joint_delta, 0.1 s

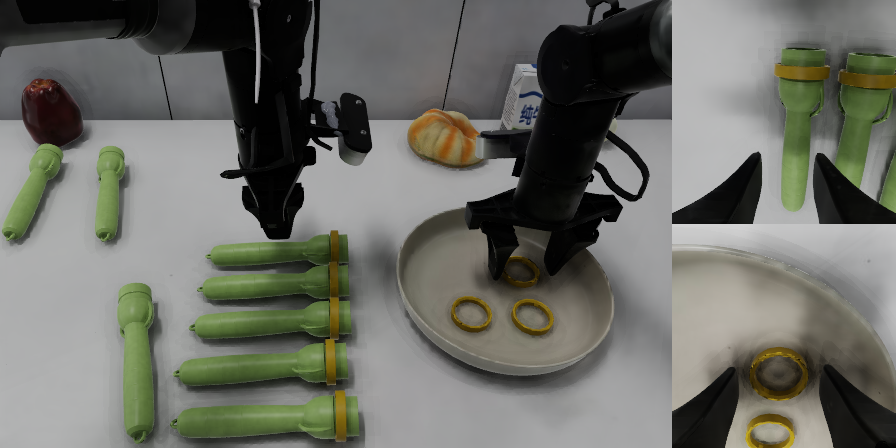R joints 16 125 -83 -1 56 11, 387 -211 23, -3 -1 -100, 8 -100 0, 52. L joints -34 134 -113 3 68 51, 411 42 65, 8 -1 -100, -99 -7 -8, 30. Camera 10 -10 429, 73 -1 -68, 0 -100 1

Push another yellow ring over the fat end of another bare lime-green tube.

R500503502500494497499 L538466524494512450501
